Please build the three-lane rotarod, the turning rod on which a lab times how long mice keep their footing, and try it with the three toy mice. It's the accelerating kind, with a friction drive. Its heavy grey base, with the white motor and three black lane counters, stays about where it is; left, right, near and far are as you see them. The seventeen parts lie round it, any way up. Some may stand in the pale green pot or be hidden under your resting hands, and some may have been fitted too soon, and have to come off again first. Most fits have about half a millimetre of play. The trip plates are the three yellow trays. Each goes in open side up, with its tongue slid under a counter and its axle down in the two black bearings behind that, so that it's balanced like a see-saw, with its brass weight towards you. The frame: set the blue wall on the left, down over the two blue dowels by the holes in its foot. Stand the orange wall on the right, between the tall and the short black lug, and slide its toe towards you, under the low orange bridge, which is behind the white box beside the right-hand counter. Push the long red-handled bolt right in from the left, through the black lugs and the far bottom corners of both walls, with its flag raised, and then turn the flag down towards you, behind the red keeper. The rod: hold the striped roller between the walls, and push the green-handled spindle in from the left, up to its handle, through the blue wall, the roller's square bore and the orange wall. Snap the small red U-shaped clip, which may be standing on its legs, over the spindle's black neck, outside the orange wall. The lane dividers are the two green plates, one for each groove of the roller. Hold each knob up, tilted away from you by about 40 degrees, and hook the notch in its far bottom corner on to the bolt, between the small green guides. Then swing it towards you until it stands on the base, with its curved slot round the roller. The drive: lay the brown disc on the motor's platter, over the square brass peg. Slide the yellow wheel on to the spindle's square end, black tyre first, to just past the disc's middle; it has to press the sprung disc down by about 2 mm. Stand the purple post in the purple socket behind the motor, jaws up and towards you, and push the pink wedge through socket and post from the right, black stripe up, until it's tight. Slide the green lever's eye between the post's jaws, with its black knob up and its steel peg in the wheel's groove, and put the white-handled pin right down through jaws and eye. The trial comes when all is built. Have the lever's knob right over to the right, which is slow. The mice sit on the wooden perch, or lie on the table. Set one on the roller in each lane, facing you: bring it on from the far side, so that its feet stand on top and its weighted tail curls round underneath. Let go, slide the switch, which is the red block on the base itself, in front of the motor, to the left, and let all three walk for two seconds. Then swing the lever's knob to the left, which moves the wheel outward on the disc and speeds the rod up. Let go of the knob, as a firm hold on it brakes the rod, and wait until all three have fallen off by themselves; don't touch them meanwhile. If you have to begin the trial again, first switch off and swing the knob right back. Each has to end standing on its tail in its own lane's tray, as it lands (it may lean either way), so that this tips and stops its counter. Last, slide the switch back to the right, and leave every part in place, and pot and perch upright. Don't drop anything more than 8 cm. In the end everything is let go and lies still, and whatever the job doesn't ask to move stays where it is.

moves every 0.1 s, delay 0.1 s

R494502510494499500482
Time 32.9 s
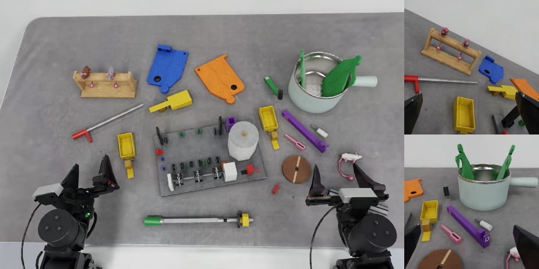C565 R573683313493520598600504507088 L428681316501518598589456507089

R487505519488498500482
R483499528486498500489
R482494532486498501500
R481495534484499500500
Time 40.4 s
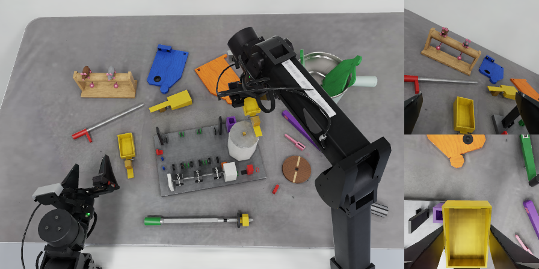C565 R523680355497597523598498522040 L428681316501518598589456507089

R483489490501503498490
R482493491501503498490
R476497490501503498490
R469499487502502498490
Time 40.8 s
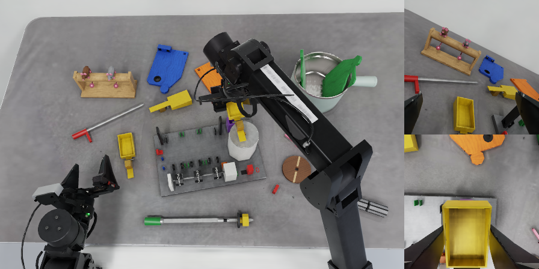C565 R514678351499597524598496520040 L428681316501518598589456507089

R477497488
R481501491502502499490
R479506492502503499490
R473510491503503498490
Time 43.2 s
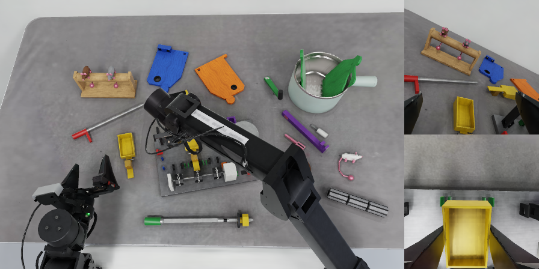C565 R487703341502596528598492519040 L428681316501518598589456507089

R503492503
R503492503
R503493502
R502496501
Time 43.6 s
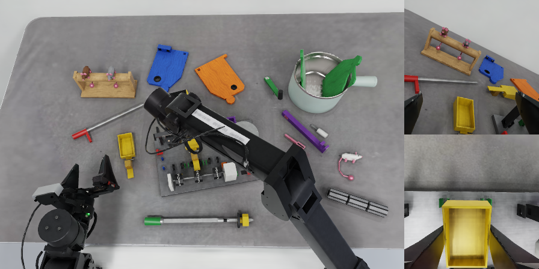C565 R487702341502596529598492518040 L428681316501518598589456507089

hold
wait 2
R500501500
R500504500
R499505501
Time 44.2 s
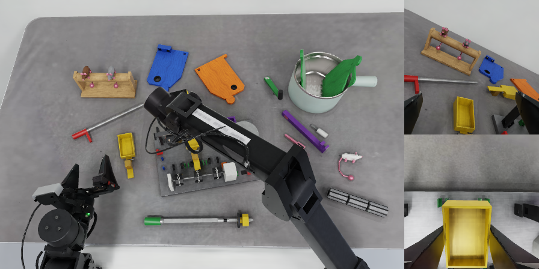C565 R487702341503596529598492518040 L428681316501518598589456507089

R499505501
R498505500
R498505499
R498505499
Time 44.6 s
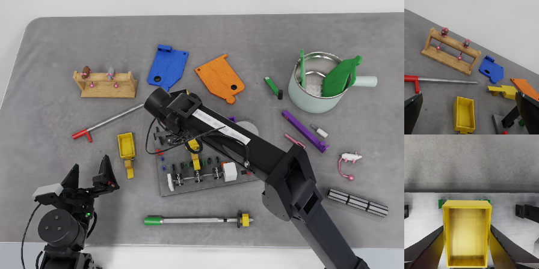C565 R487702342502595530598492517040 L428681316501518598589456507089

R499505499
R498506499
R498506498
R498506498
R499507498
R500507498
R501507497
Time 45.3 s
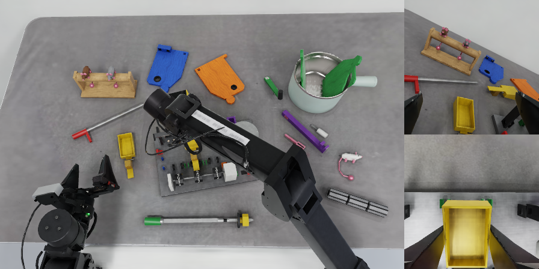C565 R487703341502595530598492517040 L428681316501518598589456507089

R501505495499500501490
R501504493499500503490
R501502494499500503490
R501502494498499503490
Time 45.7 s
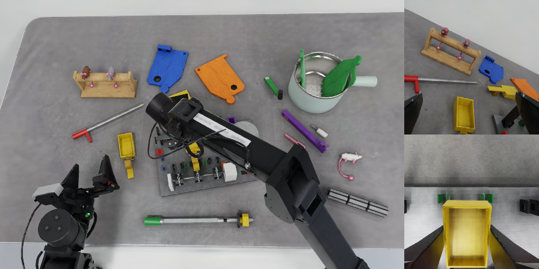C565 R487704340501596530598494517040 L428681316501518598589456507089

R502503492498499504490
R501503493498499504490
R500502494499499503490
R499503493498499502490
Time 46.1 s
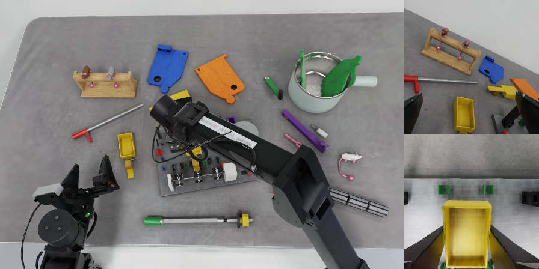C565 R488704337497596529599498517040 L428681316501518598589456507089

R500503491498499501490
R501504491497499501490
R501504494497499500490
R500504496496499500490
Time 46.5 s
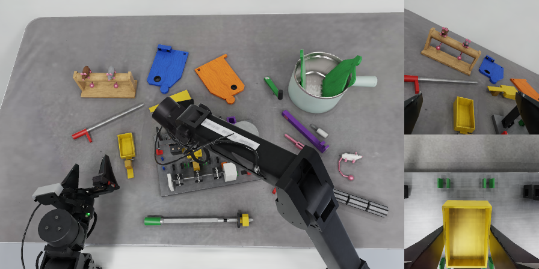C565 R488705336495596527599500517040 L428681316501518598589456507089

R500505497496499500490
R499507497496499499490
R499508497496499499490
R498508497496499500490
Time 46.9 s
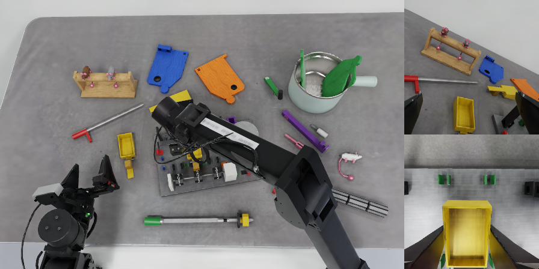C565 R488705335496597525599500517040 L428681316501518598589456507089

R498508497496499500490
R498509497496499500490
R498509497496498500490
R498508497496498500490
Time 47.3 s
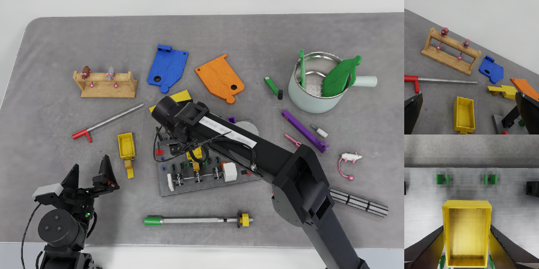C565 R488706335497597523599499517040 L428681316501518598589456507089

R498507497496499500490
R498506497497499500490
R498505497
R498505497
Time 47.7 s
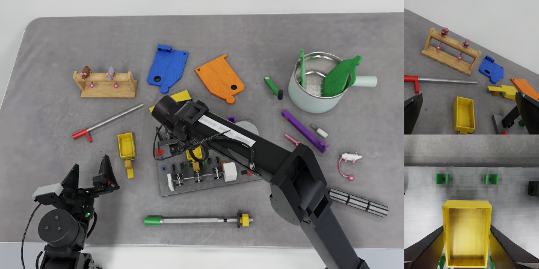C565 R488706335497598521599499517040 L428681316501518598589456507089

R498505497
R498504497
R499503498
R500502499
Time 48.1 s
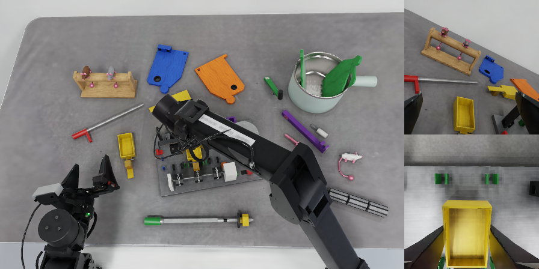C565 R488707335496598520599500517040 L428681316501518598589456507089

hold
hold
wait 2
R500501500 L500500500500500500482
R500500501 L500500500500500500482
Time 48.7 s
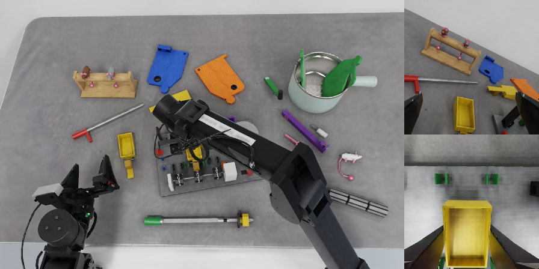C565 R488707335496598520598500517040 L428681316501518598589456507085

R500499501501500500514 L500500500500500500489
R500499501501500500511
R500499501501500500510
R500498501
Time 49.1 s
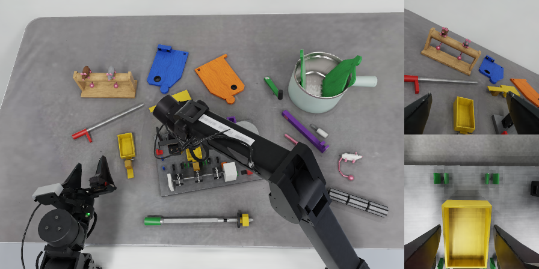C565 R488708335496598519598500517050 L428681316501518598589456507070

R500498501
R500498501
R500490500 L507491509498506504500
R501484498 L515482519497512507500
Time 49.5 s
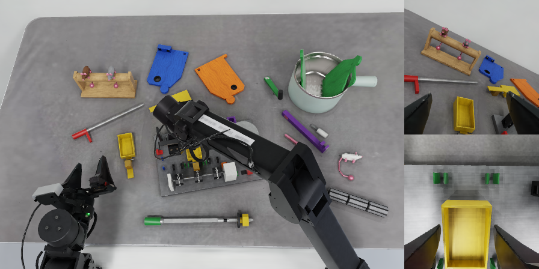C565 R488708335497598519598500517050 L428682316502521598590456508070

R501484498 L514475517501512506500
R501483498 L516474521503512507500
R502483497 L519482526500513509500
R502484497 L518483523500512508500
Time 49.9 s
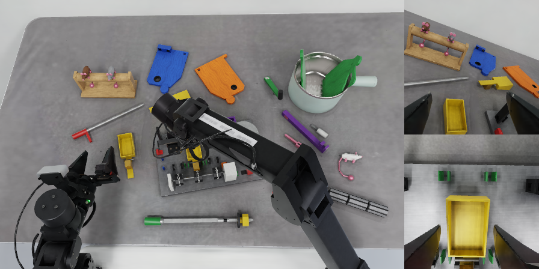C565 R488704334497598520598500518050 L433678323514527595593463497070

R505479489502502501500 L518482523502512507500
R510474480503503502500 L520486526500513508500
R510473479504503502500 L519487525500513508500
R515476482505503502500 L518488523500512507500
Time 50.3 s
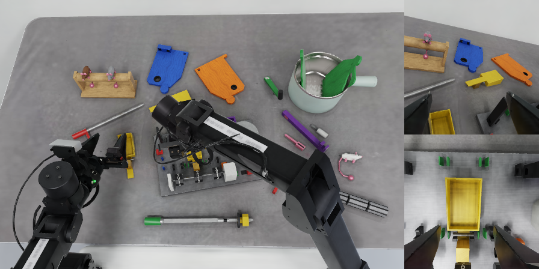C565 R491696329496598521598500518050 L440676332526533591594471483070

R523480483505503502500 L518490523500512507500
R528479482505504502500 L519492524499513507500
R518483490504503502500 L514493517500509505500
R520486491504503502500 L514496516500509506500
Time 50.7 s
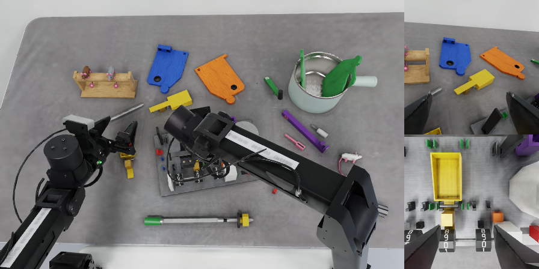C565 R499689322495596527599501515050 L447674340536537586593478470070

R527488488504503502500 L516498520499510507500
R533483487505503503500 L518497524498512507500
R521486493505503503500 L513497516499509505500
R523489494504503502500 L514500515499509505500
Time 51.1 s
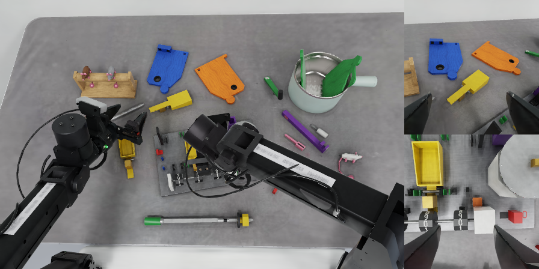C565 R508684316494595531599502514050 L452674347543542580590484460070

R529490493504503502500 L516503519498511506500
R536486491505503502500 L518503523498513507500
R525489495505502502500 L513502515498509505500
R525491496504502502500 L514505514498509505500
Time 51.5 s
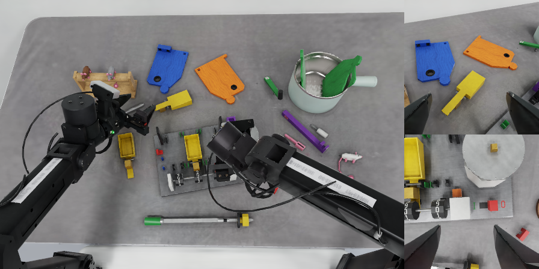C565 R519681312493593535599504511050 L457675354549548573586489449070

R530491495504502502500 L515508518498511506500
R537487495505502502500 L517510521498513507500
R526490496504501501500 L513506514498509505500
R527492497504501501500 L513508513498509505500
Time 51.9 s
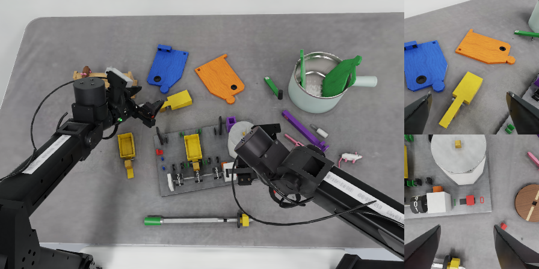C565 R529678310491591540599506509050 L462679360554554565580493440070

R532492496504501501500 L514512516498511506500
R538488496505502502500 L515516519497513507500
R525492497504501502500 L511512512498509505500
R525493497503501502500 L511513510498509504500
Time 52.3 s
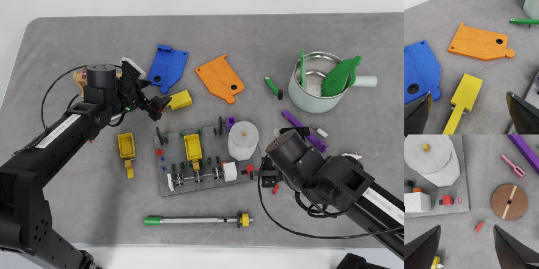C565 R541675309492589545600506506050 L467683366557560556572497431070

R530492498503501502500 L512517513497511505500
R537489498504501502500 L513521515497513506500
R525493497503499502500 L510516508497510505500
R524493498503499502500 L509517507497510505500
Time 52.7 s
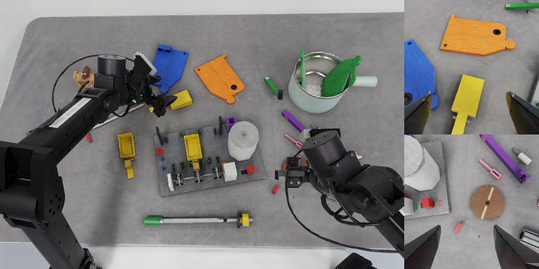C565 R553672308492587549600507503050 L470690371559566547564499423070

R529492500504500502500 L510521509497511505500
R535489501505500502500 L510527509497512506500
R523492500503498502500 L508520504497509504500
R521492502503498502500 L506519503497510504500
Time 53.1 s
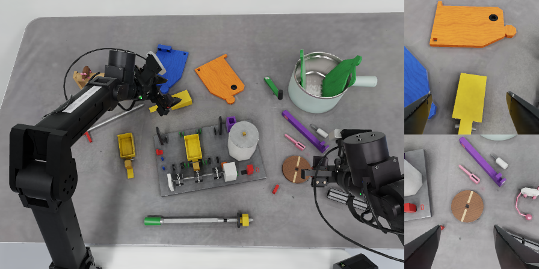C565 R565670309492585552600509501050 L473697374559571538554500416070

R525491504504499502500 L505521503497510505500
R527488505505499502500 L505525501497510505500
R521488505505498502500 L504522500497509504500
R509491503504497502500 L503512501498506502500
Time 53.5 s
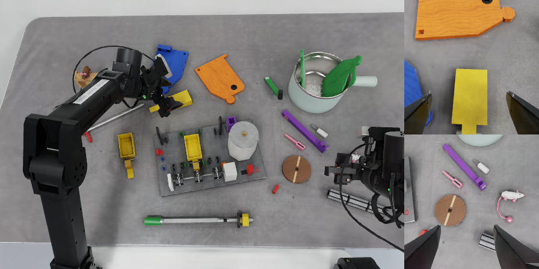C565 R576668310492584554600510499050 L474705375558576530544501410070

R506493505504497502500 L502505499499503501500
R507492508504498502500 L502502499
R507491510504499501500 L502502500
R505491509505499501500 L501502500
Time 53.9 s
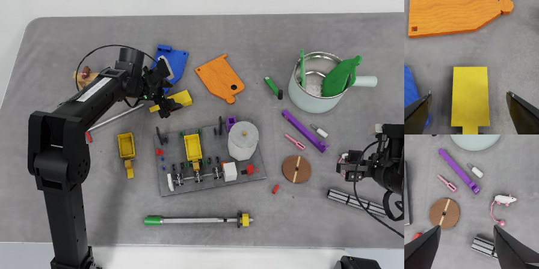C565 R580667311491583555599511500050 L475707375558577527541501409070

R504492507505499501500
R504492507504499501500
R503492507504499502500
R504492507504499502500
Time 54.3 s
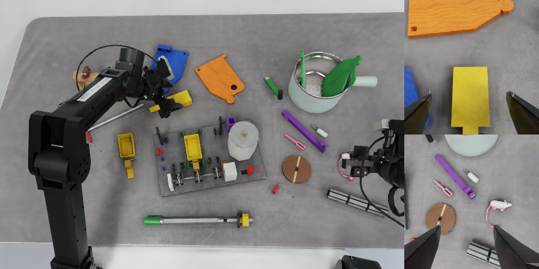C565 R583666313491582557599511499050 L475707375558577527541501409070

R502492506504499501500
R500493504504499501500
R498494503504499501500
R498494502503499501500
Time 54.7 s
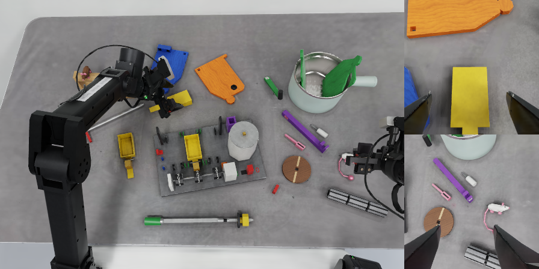C565 R584666315491581558599512499050 L475707375558577527541501409070

R498495502503499501500
R498495501503499501500
R498496501
R499498501
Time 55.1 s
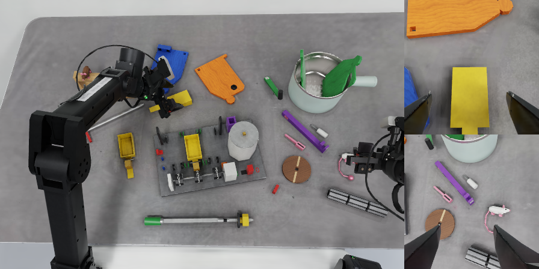C565 R584665315490580559599512500050 L475707375558577527541501409070

hold
hold
hold
hold
L506505503500500499484
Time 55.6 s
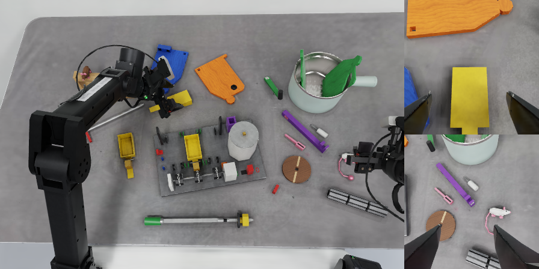C565 R584664315490579560599513500050 L475707375558577527541501409070

L510510505500500499484
L510510504500500499491
L508507504
L507506505
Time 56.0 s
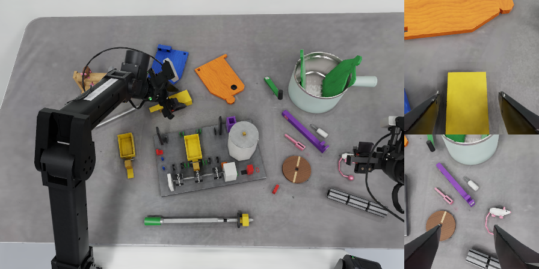C565 R584664315490579560599513500050 L478710376559577525540500408055

L507506505
L504504503
L503503504
L503504504
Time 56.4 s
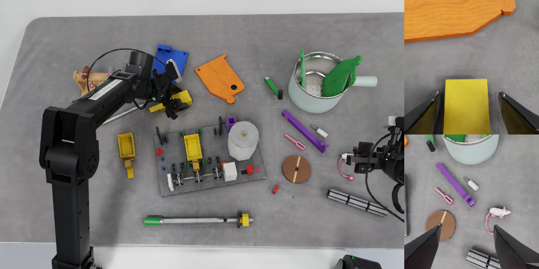C565 R584664315490579560599513500050 L480712376559576525540500408055

L503505503
L503504503
L502504504
L502503504
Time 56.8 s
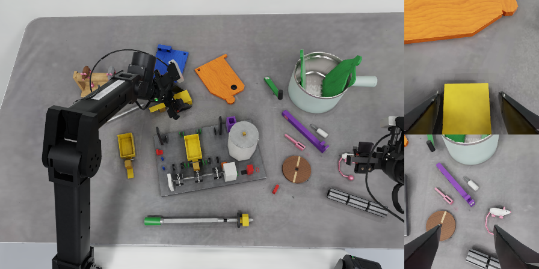C565 R584664315490579560599513500050 L481714377559576525540500408055

L501503503
L501501502
L500501502
L500501502500499501460
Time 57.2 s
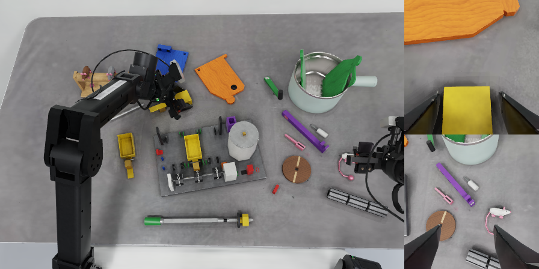C565 R584664315490579560599513500050 L482715377559576525540500408055

L499501502500499501460
L499501501500499501460
L499501501500499501461
L499501501500499501461
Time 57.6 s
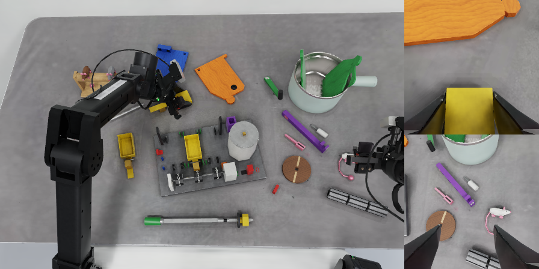C565 R584664315490579560599513500050 L482715378559576526540500408040

L499501501500499501461
hold
hold
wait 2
R487498498501497507490 L500490500
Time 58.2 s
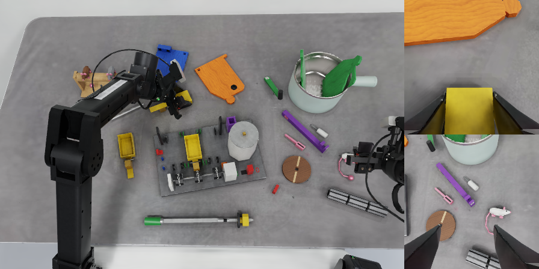C565 R584664315490579560599513500050 L482715378559576526540500409040

R473496496502495514490 L500480500
R464494495503493518494 L502467496496499493490
R464494495502493518500 L506455493494499486490
R477495497501495512500 L506464494495499487490
